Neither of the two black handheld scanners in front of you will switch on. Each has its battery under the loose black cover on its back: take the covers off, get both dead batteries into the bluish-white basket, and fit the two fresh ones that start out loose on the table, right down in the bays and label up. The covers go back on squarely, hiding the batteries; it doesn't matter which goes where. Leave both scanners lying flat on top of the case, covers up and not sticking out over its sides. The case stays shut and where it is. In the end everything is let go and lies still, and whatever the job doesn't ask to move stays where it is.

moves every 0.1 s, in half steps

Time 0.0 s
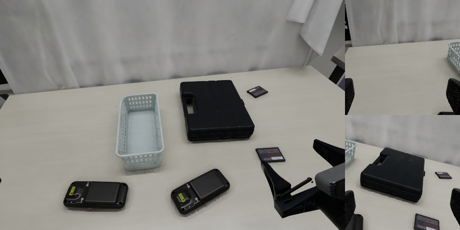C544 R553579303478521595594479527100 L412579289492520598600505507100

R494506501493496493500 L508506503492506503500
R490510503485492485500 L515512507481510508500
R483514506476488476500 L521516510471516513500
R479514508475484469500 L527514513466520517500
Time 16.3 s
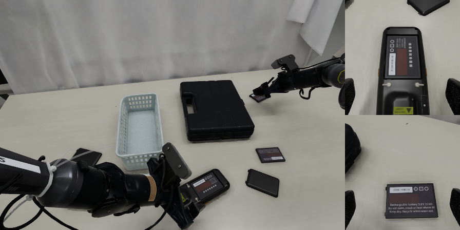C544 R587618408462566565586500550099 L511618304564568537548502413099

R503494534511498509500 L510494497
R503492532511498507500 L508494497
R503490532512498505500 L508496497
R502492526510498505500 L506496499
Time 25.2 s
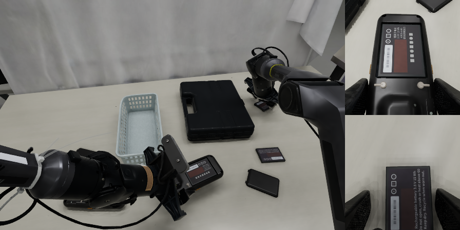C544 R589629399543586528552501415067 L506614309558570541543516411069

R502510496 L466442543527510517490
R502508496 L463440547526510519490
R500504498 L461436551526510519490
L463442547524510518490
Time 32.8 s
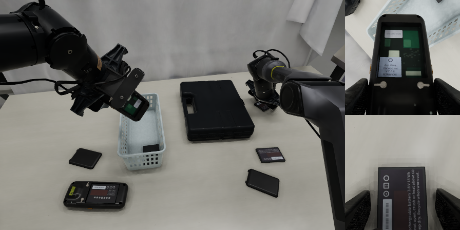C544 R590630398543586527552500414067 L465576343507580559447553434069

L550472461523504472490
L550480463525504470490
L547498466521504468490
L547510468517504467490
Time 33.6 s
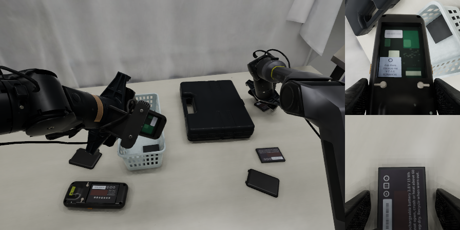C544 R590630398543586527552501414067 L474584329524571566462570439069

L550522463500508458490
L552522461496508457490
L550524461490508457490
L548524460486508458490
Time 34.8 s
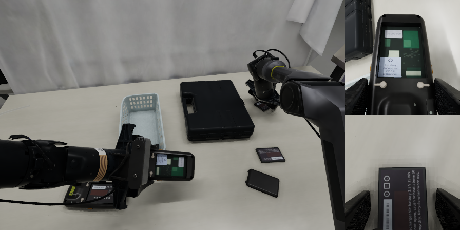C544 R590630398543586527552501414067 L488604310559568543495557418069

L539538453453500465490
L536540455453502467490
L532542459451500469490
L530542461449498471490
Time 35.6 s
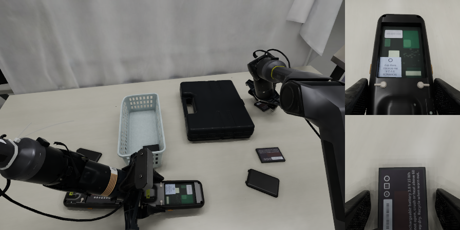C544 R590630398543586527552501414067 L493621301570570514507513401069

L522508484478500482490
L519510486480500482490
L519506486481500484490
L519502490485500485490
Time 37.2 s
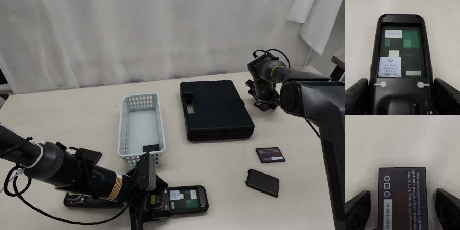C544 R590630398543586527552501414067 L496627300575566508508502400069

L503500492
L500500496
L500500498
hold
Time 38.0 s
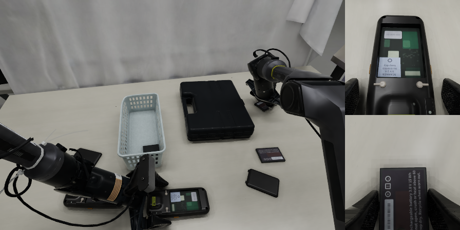C544 R590630398543586527552501414050 L496627299576565506508500400089

R500504500500500500493
R500504500500500500493
R500504500500500500494
R500504500500500500504
R500504500500500500490
L498470502
R500502500500500500504 L498440502
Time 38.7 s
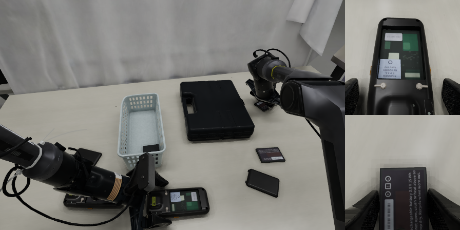C544 R590630398543586527551501414050 L497624299576565506509499400089

L498448502
R493472493496494500500 L467444505506498501510
R483440484494490499500 L439436510512494497510
R464416460490478503500 L408426515518488496505
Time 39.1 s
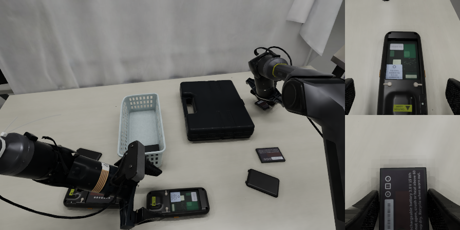C544 R590626397542586528554500416050 L491614300577563510510503401099

R445402441485466507500 L394426514521486492500
R438414434485462507500 L413444510519488494500
R440430436485464507500 L435460506516492496500
R445440441489466507500 L451470503516494498500
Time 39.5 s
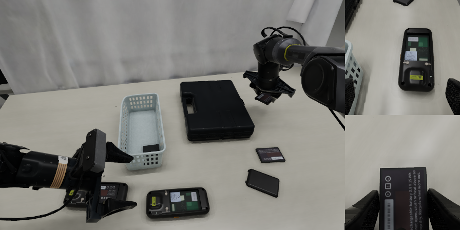C544 R581612387535590528569496428050 L477605302578559522519511402099

R463460462493478505500 L470480501510498497500
R463460462495476506500 L472486503510498499500
R458454460497474506500 L470490503508498499500
R451446449497468506500 L464490503510496499500
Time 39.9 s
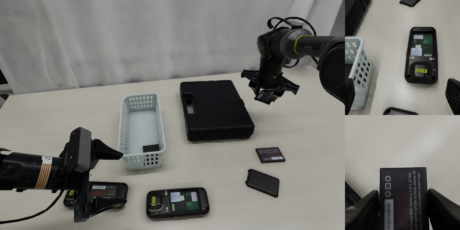C544 R576605379529591529578495438050 L472602302578557527522515404099

R461456468501476506500 L474492502508498499500
R459458466501474506500 L468498503506498501500
R454458459501468506500 L457504504504498500500
R459466464499474506500 L464504503
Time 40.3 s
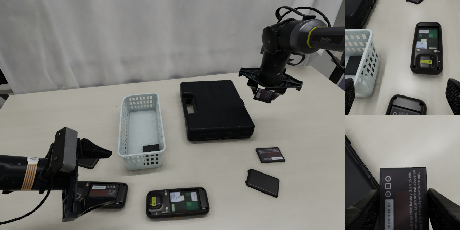C544 R570599372522592532587496450050 L465602303577556530525517405099

R457468466499472506500 L462510502502498498500
R457474466499470506500 L458518502
R454480457499464506500 L449526503496496498500
R450482455499462506500 L447532503494496495500
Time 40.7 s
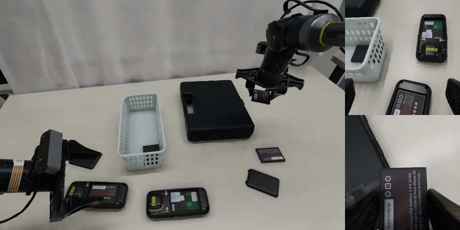C544 R564595366515593534594498465050 L458605304577555532528516405099

R448490455497458506500 L450536501491496493500
R448498455497456506500 L452540499489498491500
R448506455495454506500 L456540500489498489500
R450512455495456506500 L458540502489498487500
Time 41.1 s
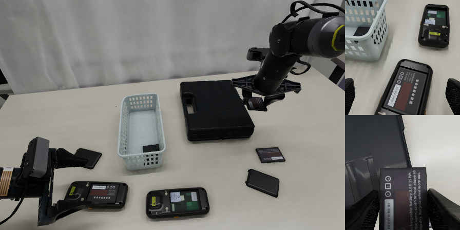C544 R557596358505594533599498488050 L450611304579553530532507405099

R450514455495456508500 L463536505491498487500
R450514455497456508500 L467532507493498487500
R450514457497456508500 L480520504497500492500
R448514457499456508500 L490508503
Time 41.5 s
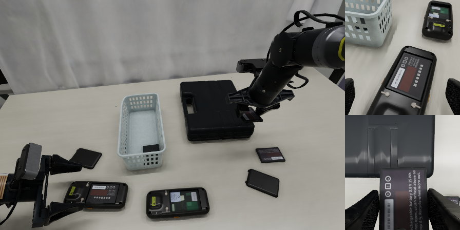C544 R550599349495595529599501512050 L445616305581550530535500406099

R450516457499456506500
R450516457501456506500
R450514457501456508500
R450514457503456508500
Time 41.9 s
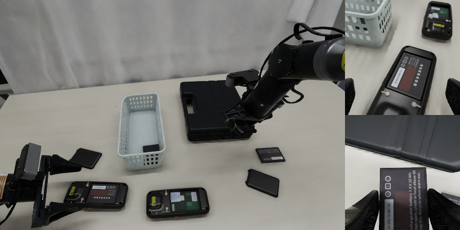C544 R544602342488596526594503533050 L445616305582549530534500406099

R450514457503456508500
R450514457503458508500
R450514457505458509500
R450514457505458509500
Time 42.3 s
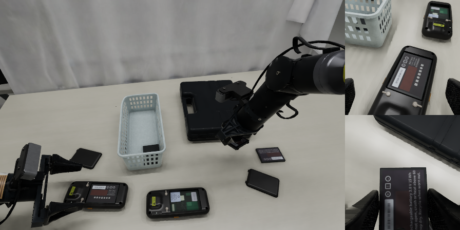C544 R537606333478595521581506558050 L445616305582549529533500406099

R450514455505458509500
R452514455505458507500
R452514455507458507500
R452514455507458507500
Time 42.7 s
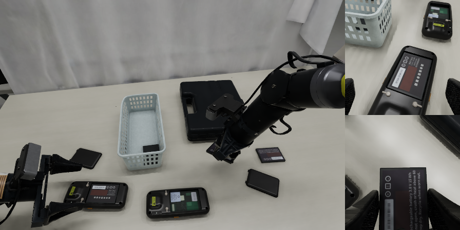C544 R530610325471594517565507576050 L445616305582549529533500406099

R452516455507458509500
R452516455507458509500
R452516455507458507500
R452516455507458507500
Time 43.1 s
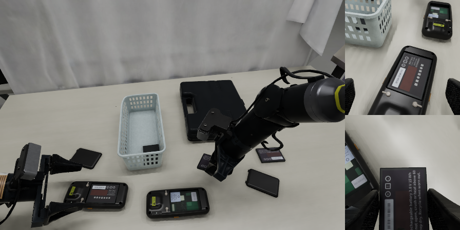C544 R523613317465593512544505590050 L445616305582549529533500406099

R452516455505460507500
R452516453505460507500
R452518451506460505500
R456520452504462504500
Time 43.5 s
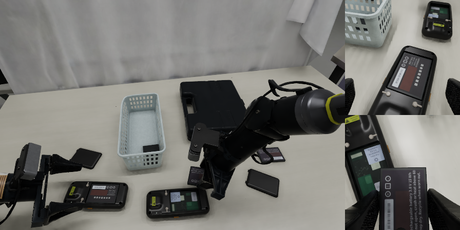C544 R516615310461592507522502598050 L445616305582549529533500406099

R469516467502474504500
R473514471502478504500
R474514473502480504500
R474514473500480502500
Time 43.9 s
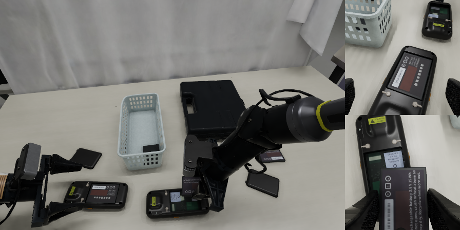C544 R512617305459591503507500600050 L445616305582549529533500406099

R478512476500482502500
R480510480500486502500
R484508482500488502500
R484510482498490502500
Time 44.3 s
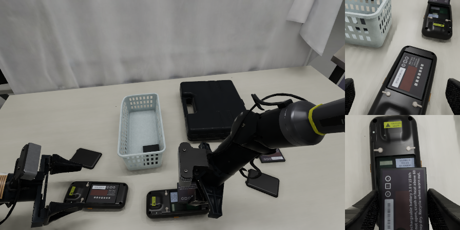C544 R509619302459591501498498600050 L445616305582549529533500406099

R486510481498490502500
R486510481498490502500
R487508485498492502500
R491506491
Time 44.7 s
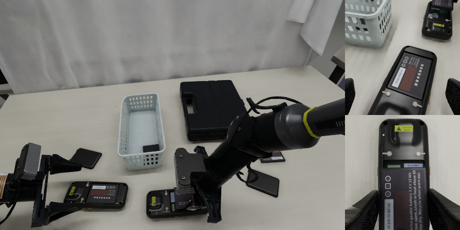C544 R508620300459591499492498600050 L445616305582549529533500406099

R495504493
R496502496
R494502495
R494502495
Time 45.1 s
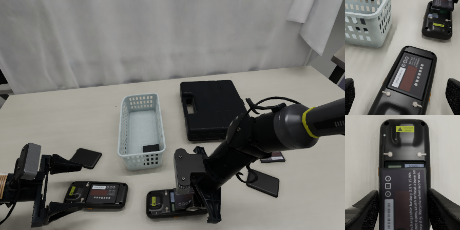C544 R508620300458591499492498600050 L445616305582549529533500406099

R496502498
hold
hold
hold
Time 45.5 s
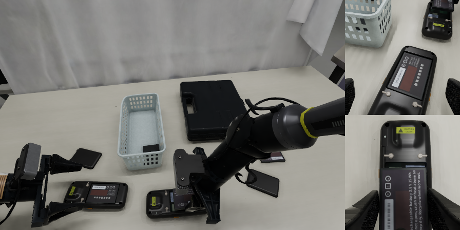C544 R507620300458591498493499600050 L445616305582549529533500406099

hold
R494508501 L502516500
R488516501 L504530500
R486518503 L504540502
R488512503 L503538506
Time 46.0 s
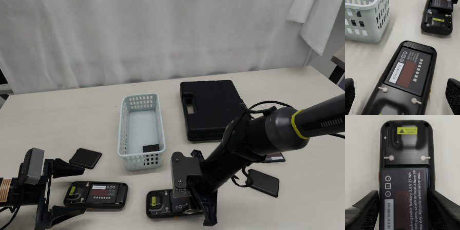C544 R506623300458591498493499600050 L445620304583548529533500406099

R492508503500502502500 L501534508
R494504503 L501524506
R496502504 L500522504
R498502504 L500520504
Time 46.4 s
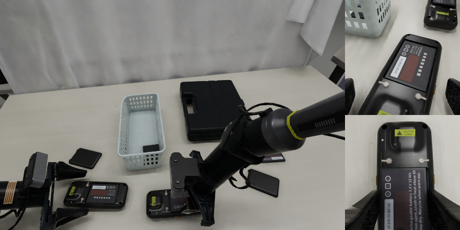C544 R505623300457590498494499600050 L446624305583548529533500406099

L500522502
R498504502 L500520502
R498504502 L500516502
R498504502 L500510502
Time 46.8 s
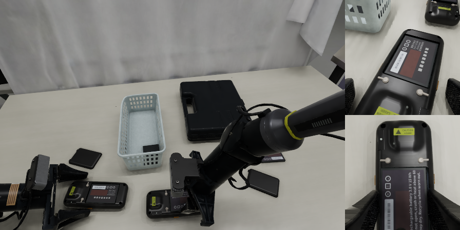C544 R505624300458591498494499600050 L446626305583548530534500406099

R498504502 L500506502
R498504504 L500506502
R498502502 L500506502
L500506502
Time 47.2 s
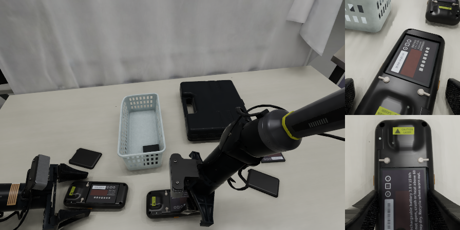C544 R505625300458591498494499600050 L446626305583548530534500406099

L500504500
hold
hold
hold
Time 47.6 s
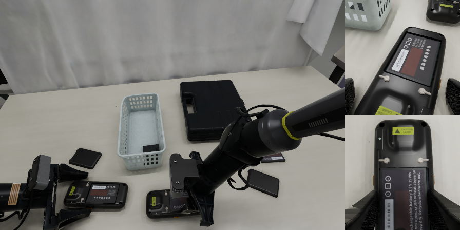C544 R505625300458591498494499600050 L446627305582549530534500406099

hold
hold
R500500502500500500517
R500500502500500500517
R500500502500500500510
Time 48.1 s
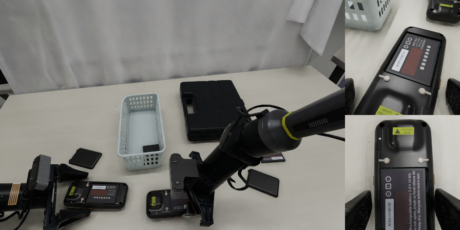C544 R505625300458591498494499600065 L446627305582549530534500406099

hold
hold
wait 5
R500480498 L500500500500502502460
R500462498 L500500500500502502460
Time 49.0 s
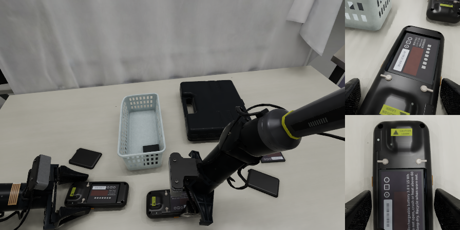C544 R505624301458591498494499600065 L446627305582549530533501406082

R494452495500500498534 L500500500500500502472
R489450493501496492534 L500502500498500500481
R489468491501496488520 L500500500498500500481
R491486493500498484500 L500500500500500500481
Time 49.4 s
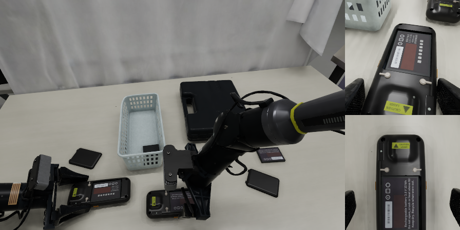C544 R503618301461592499492498600099 L446627305582549529533501406077

R499496494499500488500 L500486498
R500498496499502494500 L500476498
R503500494 L500468498498498498490
R503500494 L504472498
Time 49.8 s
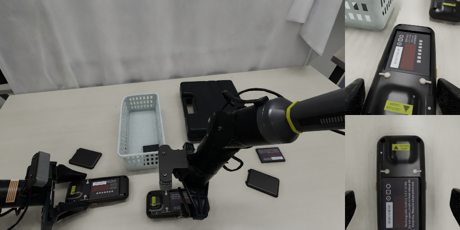C544 R502617301464593499493498600099 L444625306580552530534501406077

R502500496 L508470497501500492490
R502500496 L509470495503502492490
R502500496 L511466495503502492490
L511466495503502492490
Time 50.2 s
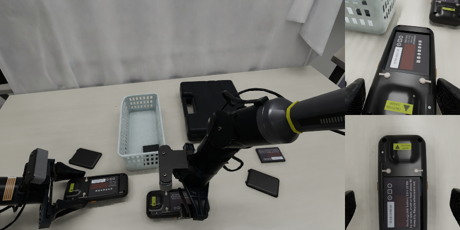C544 R502617300464593499493499600099 L444623307580552530535502406076

L511466493501502492490
L511468493501504492490
L511474493501504492490
L511478495503502490490
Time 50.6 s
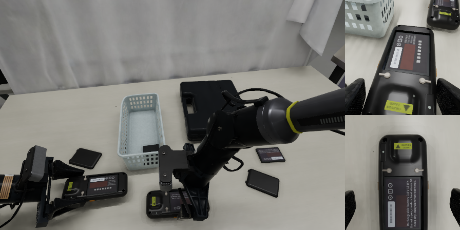C544 R502617300465594499493499600099 L444621306580553529534501406076

L511482495503502490490
L510482497503502490490
L510482497503502490490
L510482497503502490490
L508484497503502492490
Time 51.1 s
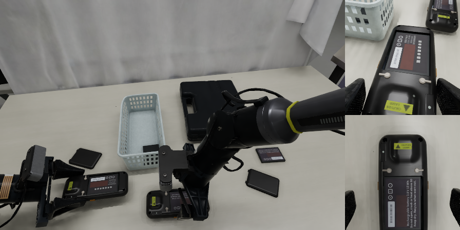C544 R502617300465594499493499600099 L445620306581551529534501406076

L506488499
L504494498
L502496498
hold
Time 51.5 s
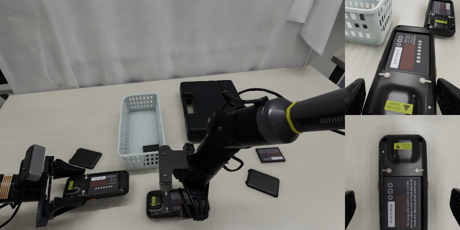C544 R502617300465594499493499600099 L446618306582549529533501406076

hold
hold
hold
R500510502500500500489 L493478489504488502490
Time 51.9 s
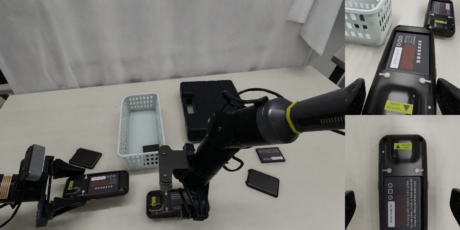C544 R502617300465594499493499600097 L446618305582549529533501406076

R500522502500502500489 L486454479510478505490
R500534504500502500494 L478438474515468507490
R500542502 L472434479521460510490
R498544502 L462444494521456510490
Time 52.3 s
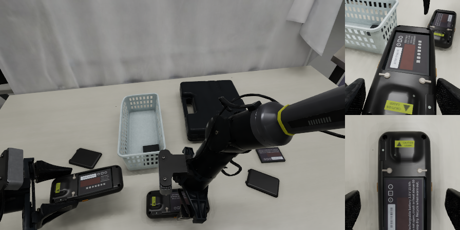C544 R502621300465594497492500600088 L444607300575548546547511412076

R498542500 L457458508519452508490
R498542500502500500500 L447478529510452503490
R500542502 L442494543500454498490
R502530502 L441510553494460495490
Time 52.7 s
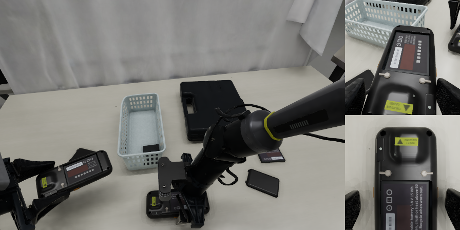C544 R502627300464593497492500600088 L438603303562545564565516426076

R502520502 L444518557491464493490
R504512502 L446522559489468493490
R504510502 L444524561490470495490
R506510501 L444524561492472495490
